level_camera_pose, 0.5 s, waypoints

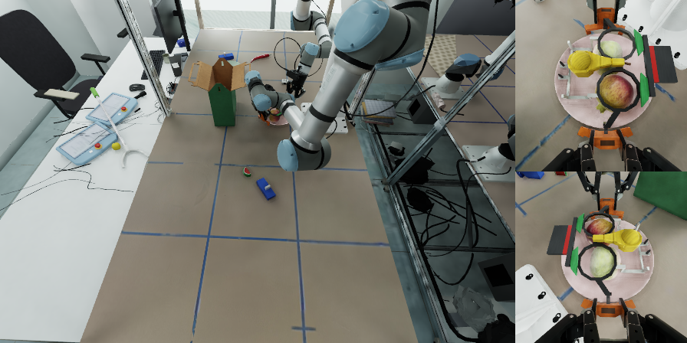R 222 923 1195, -29 91 -28, -66 2 75, 39. L 44 928 1038, 21 96 19, 66 1 -75, 39. Camera 996, 1 83 57, 100 -1 0
R556731549471591472434502575039 L511732509521596519566501425039

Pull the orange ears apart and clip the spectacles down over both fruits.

R554732548471592473433501575000 L513734511521596519566500425000
